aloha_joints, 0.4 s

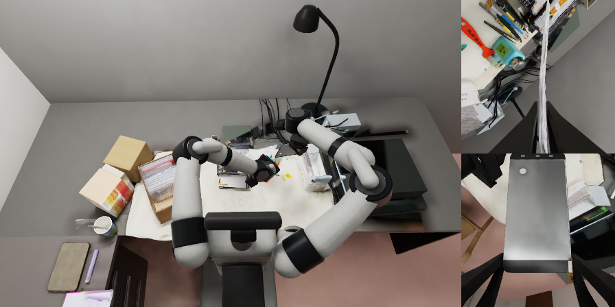R joints -118 52 -97 -102 28 66 -79, 359 -253 385, -9 -17 -98, 86 -51 1, 72. L joints -102 3 -103 -105 -60 -10 -67, 395 -118 227, 78 2 -63, 43 71 55, 10. Camera -182 25 1226, 52 0 -85, -2 -100 -1
[-1.778, 0.045, -1.798, -1.826, -1.042, -0.178, -1.167, 0.11, -2.057, 0.910, -1.699, -1.785, 0.493, 1.153, -1.382, 0.80]

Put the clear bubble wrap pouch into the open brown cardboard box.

[-1.768, -0.024, -1.806, -1.790, -1.053, -0.233, -1.261, 0.00, -2.042, 0.896, -1.699, -1.776, 0.518, 1.165, -1.354, 0.34]
